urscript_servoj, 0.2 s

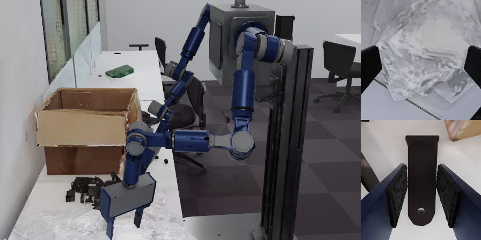R joints -61 110 25 -43 -7 71 88, 449 -39 23, 40 -14 -91, -35 -94 -1, 29. L joints -102 -54 104 -87 -49 80 50, 508 509 127, 15 -22 -96, -85 -53 -1, 86. Torso joints 646. Base. Camera 459 1603 867, -10 -93 -34, -99 11 0
servoj([-1.0591, 1.9211, 0.4400, -0.7451, -0.1229, 1.2373, 1.5371]) # right
rq_move(169) # right
servoj([-1.7741, -0.9477, 1.8122, -1.5144, -0.8483, 1.4025, 0.8675]) # left
rq_move(0) # left
set_torso([0.646])
set_base([0.000, 0.000, 0.0000])

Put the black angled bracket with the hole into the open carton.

servoj([-1.0589, 1.9186, 0.4397, -0.7477, -0.1227, 1.2373, 1.5371]) # right
rq_move(189) # right
